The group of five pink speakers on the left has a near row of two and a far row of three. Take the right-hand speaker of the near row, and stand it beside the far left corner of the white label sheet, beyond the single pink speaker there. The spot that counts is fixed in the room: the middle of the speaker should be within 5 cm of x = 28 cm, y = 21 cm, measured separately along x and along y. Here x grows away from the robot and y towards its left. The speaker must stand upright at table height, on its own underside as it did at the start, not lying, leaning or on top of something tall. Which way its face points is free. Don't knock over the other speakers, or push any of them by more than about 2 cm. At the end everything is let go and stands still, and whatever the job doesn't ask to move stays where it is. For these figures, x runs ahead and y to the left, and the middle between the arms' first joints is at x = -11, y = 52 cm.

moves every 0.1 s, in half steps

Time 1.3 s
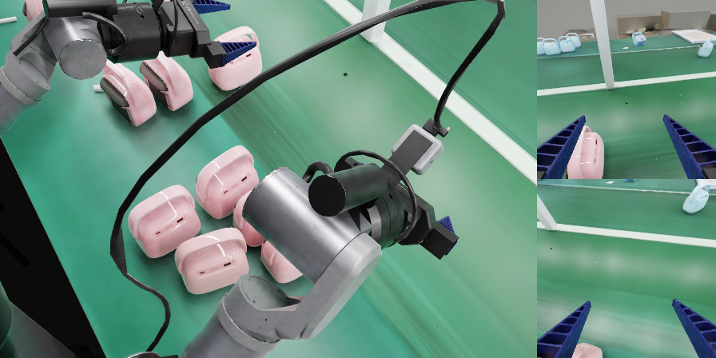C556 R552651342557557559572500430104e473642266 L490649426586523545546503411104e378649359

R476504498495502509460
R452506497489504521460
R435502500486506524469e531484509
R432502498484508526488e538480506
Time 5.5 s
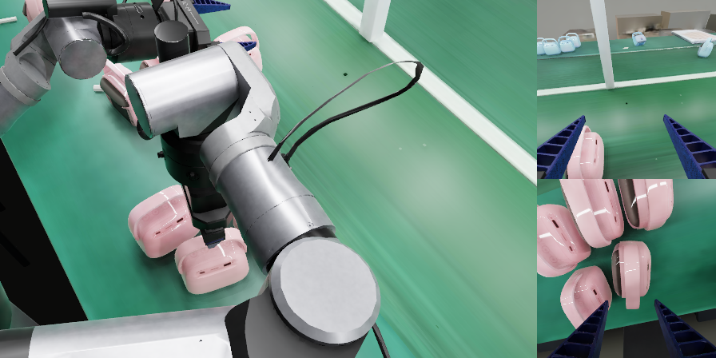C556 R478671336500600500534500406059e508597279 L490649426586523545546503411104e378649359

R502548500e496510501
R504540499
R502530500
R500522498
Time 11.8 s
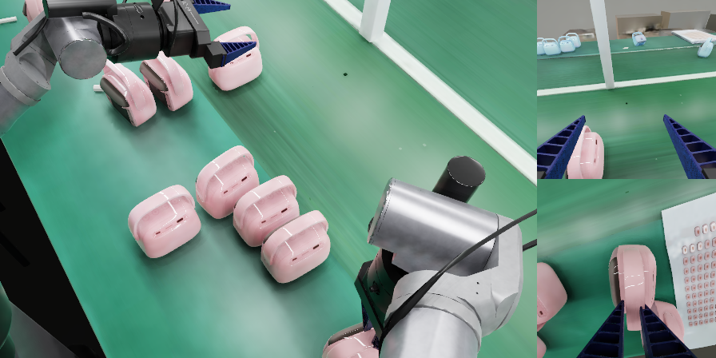C556 R537678299500600500533500406020e512586247 L490649426586523545546503411104e378649359

R503512496e498516502
R500506498
hold
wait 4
R500502498498500500514
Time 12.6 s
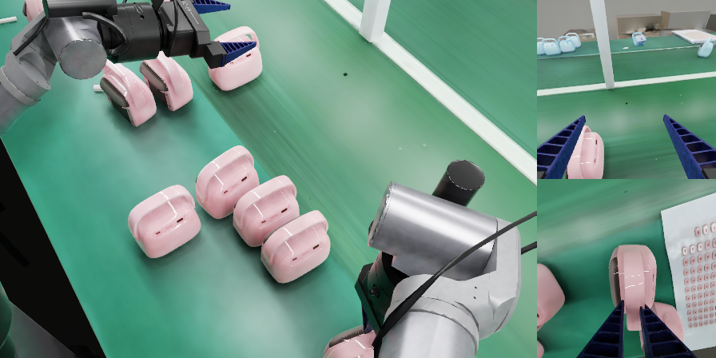C556 R537679299500600500533500406020e512588247 L490649426586523545546503411104e378649359

R500502498498500500511
R500502498500500500508
hold
hold
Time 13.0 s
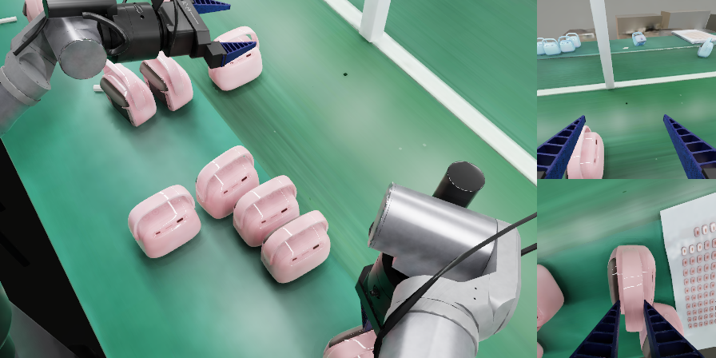C556 R537679299500600500533500406030e512587247 L490649426586523545546503411104e378649359

hold
R500478502500500500540
R500456502500500500540
R501424504500500500536
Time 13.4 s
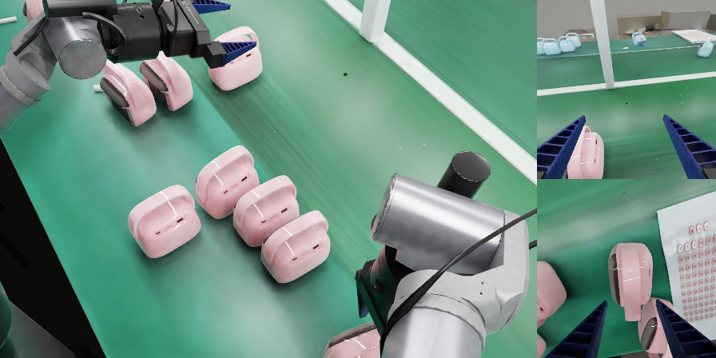C556 R537673298500600499533499406068e512585246 L490649426586523545546503411104e378649359

R500404502500500500517
R503416505502500498506
R503440505
R499470504
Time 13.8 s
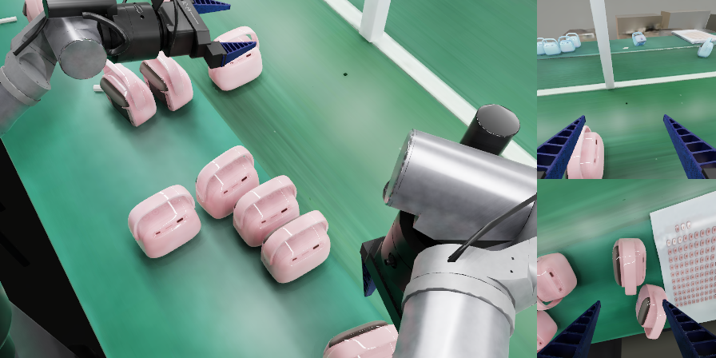C556 R537659298500600499533499406079e512579244 L490649426586523545546503411104e378649359

R499488504
hold
hold
hold
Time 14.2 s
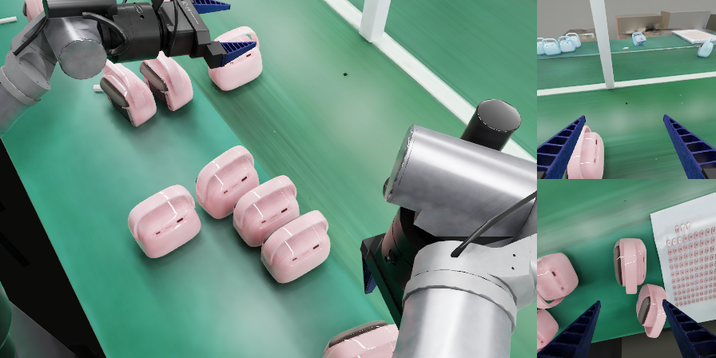C556 R537658299500600499533499406079e512578244 L490649426586523545546503411104e378649359

hold
hold
hold
hold
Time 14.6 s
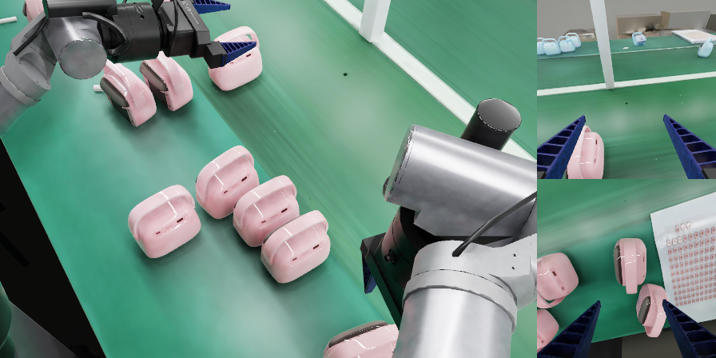C556 R537658299500600500533500406079e512578244 L490649426586523545546503411104e378649359

hold
hold
hold
hold
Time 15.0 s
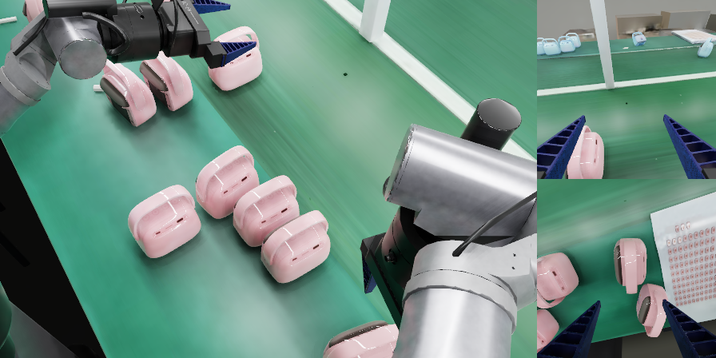C556 R537658299500600500533500406079e512578244 L490649426586523545546503411104e378649359

hold
hold
hold
hold
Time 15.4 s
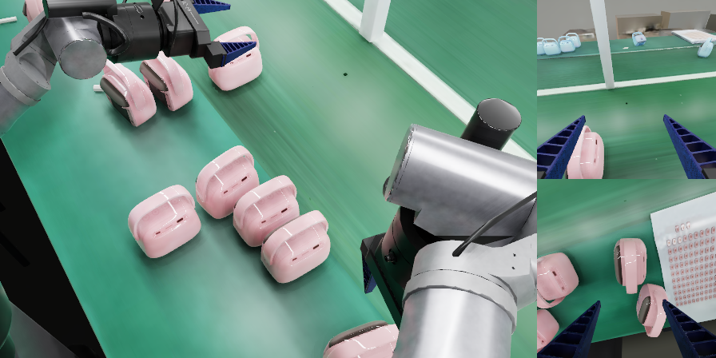C556 R537658299500600500533500406079e512578244 L490649426586523545546503411104e378649359

done
